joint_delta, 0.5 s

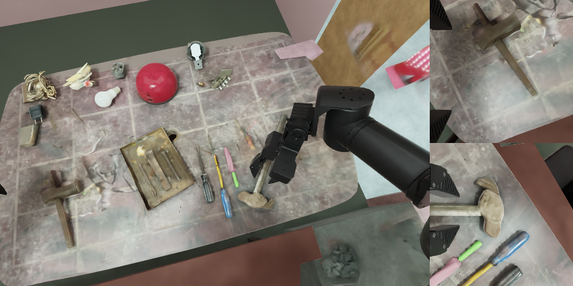R joints -101 -62 129 -74 -15 -47 72, 386 -338 57, -26 20 -95, 60 80 0, 42. L joints -122 69 -128 -94 8 -4 -79, 441 391 142, 0 0 -100, -90 44 0, 107. Camera 275 -156 774, 33 -8 -94, -24 -97 0

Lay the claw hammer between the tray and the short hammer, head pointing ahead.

R500499499499501501500501 L484524501493492487484501
